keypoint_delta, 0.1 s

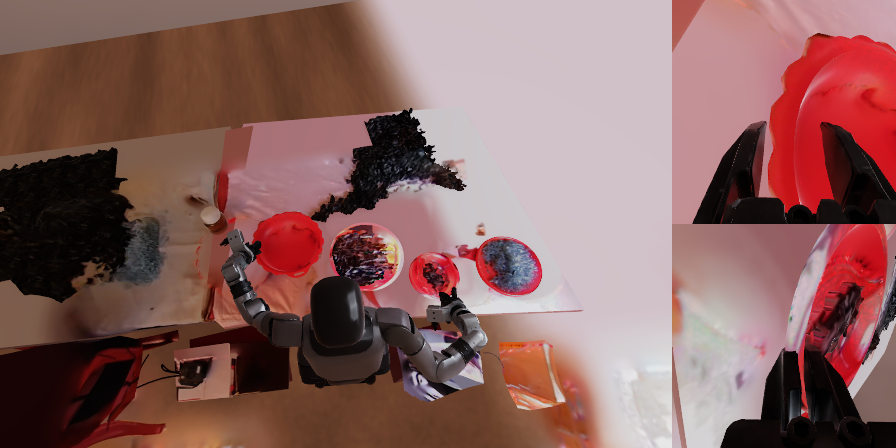R 332 1168 355, -17 69 71, -16 -72 67, 3. L -316 1142 535, 12 68 73, 91 -37 20, 36. Camera 1223, -2 88 47, 100 2 0

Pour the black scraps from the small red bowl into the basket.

R461461534474492501472497493 L483469479498499501487496502
